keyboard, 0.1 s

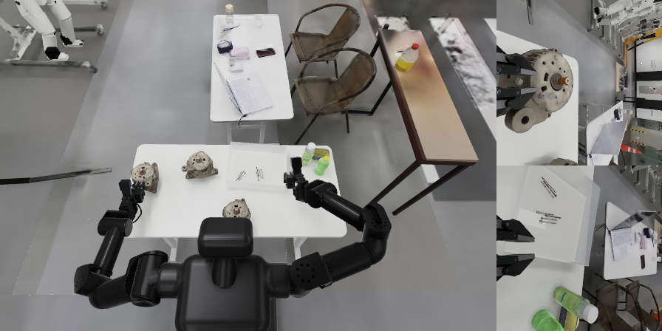R 232 1217 633, -11 71 70, 99 0 16, 18. L -525 1298 613, -2 47 88, 100 1 2, 18. Camera 1430, 2 87 49, 100 -3 0

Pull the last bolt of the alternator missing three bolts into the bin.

L> x18
